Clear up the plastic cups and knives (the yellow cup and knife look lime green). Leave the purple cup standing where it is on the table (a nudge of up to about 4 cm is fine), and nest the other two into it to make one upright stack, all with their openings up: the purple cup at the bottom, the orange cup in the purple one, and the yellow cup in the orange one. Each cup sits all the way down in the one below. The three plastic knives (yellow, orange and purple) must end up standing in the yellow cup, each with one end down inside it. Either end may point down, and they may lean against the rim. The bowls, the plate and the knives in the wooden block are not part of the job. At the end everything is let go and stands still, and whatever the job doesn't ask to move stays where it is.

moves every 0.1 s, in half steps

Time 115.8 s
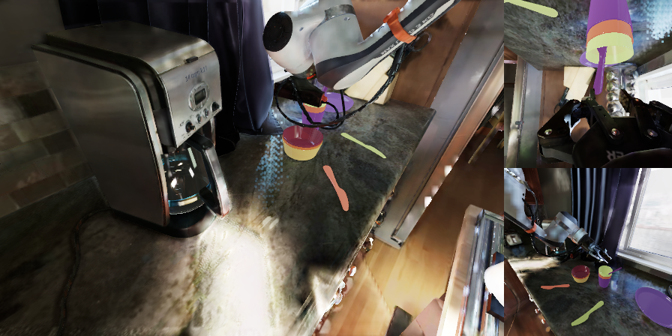C538 R555562448549547573418498557045e607472338

R561520466465462512500
R558522464465460512500
R554522462464460511500
R551524462465460510500
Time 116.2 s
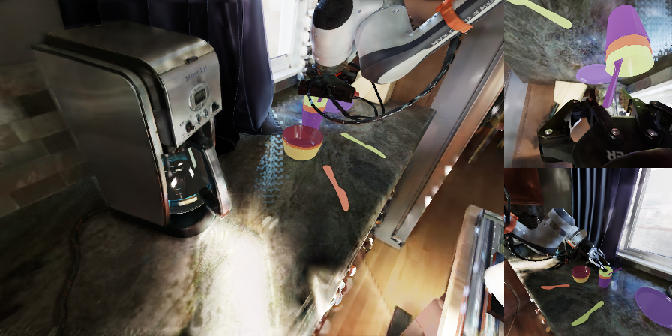C538 R564568444528565571407499537045e621465330

R548524465466460508500
R546524468465460505500
R544526472466460504500
R542526475464458503500
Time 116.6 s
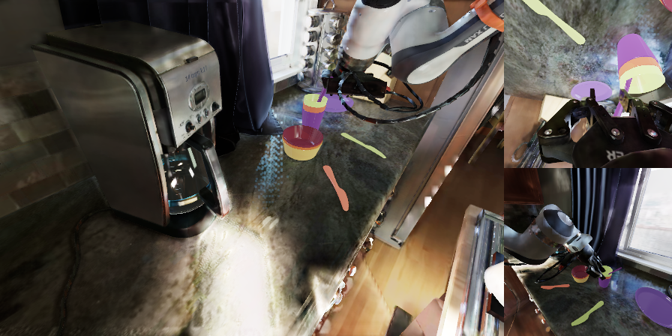C538 R570573440510578562402499518045e628463325

R541528477465458501500
R540530479466458499500
R539532481467458497500
R536534481468456496500
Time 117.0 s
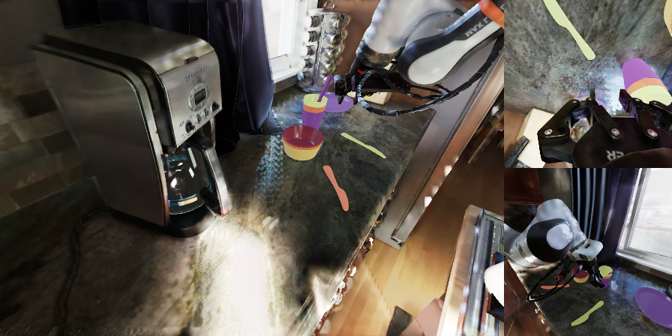C538 R576577437499587549400499501045e632462324

R531536481467456493500
R527538481467454493500
R523542481466454490500
R523548481464454486500
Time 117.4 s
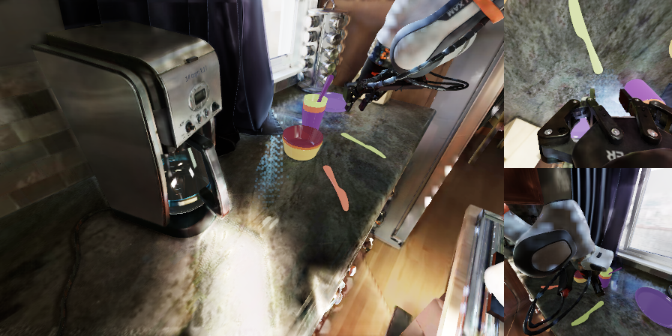C538 R582583434492594532402499478045e632462325

R518552485463456484500
R512554491462456483500
R504552500463456484500
R499550506466460483500
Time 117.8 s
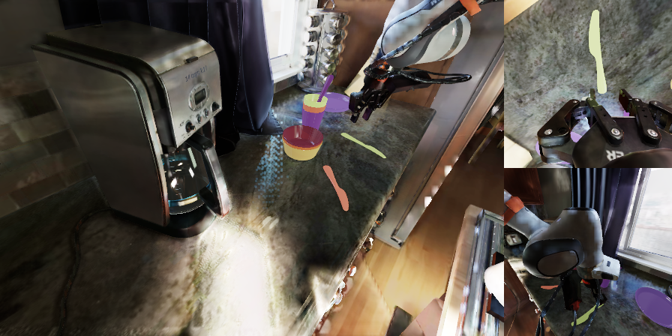C538 R587590430494599514409500459045e630463329

R495544509471466486500
R491538511477474487500
R491532511482480492500
R491528511483484493500
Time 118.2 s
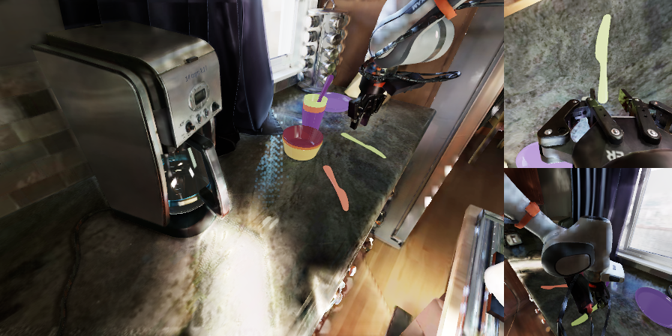C538 R587596430498600506414501449045e626465335

R491522508485486494500
R491520508489488496500
R491520508490492497500
R490518506492494498500
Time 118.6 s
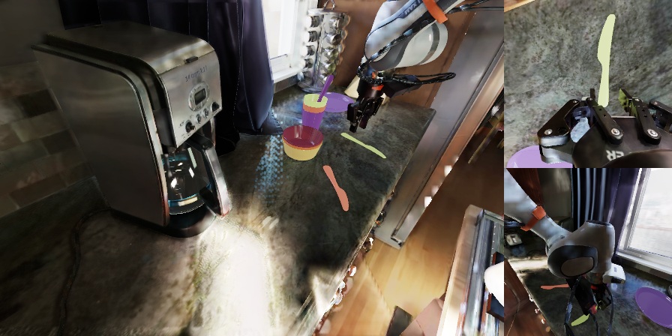C538 R587598430500600503416501446045e624466337

R489514507492496498500
R489510507494496499500
R488506509494496499500
R488504509493496501500
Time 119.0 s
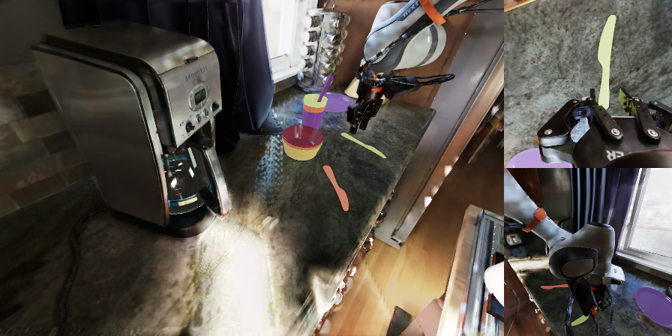C538 R588599430500600503416501446045e623467338

R488504509493496501500
R488504509494496499500
R488504509494496499500
R489504507494496499500
R489504507494496499500
R489504507494496499500
R489504507494496499500
